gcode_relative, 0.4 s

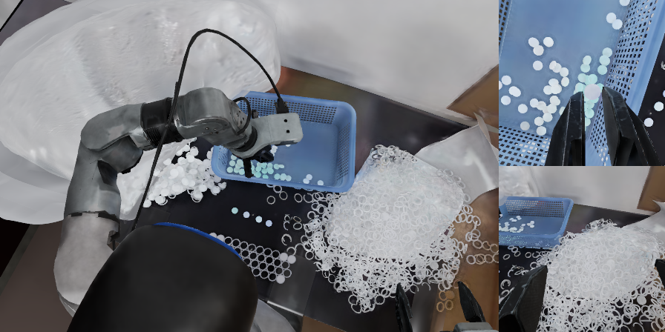R 163 -284 180, 89 35 -28, 36 -93 -1, 82. L 309 14 94, 20 -37 -91, -87 -49 1, 11. Camera 62 -41 753, 31 11 -94, 35 -94 0

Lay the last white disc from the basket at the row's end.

T2 G91 G1 X-49.7 Y-26.4 Z-4.7 A-2.1 B-1.2 C-4.3 S0.0
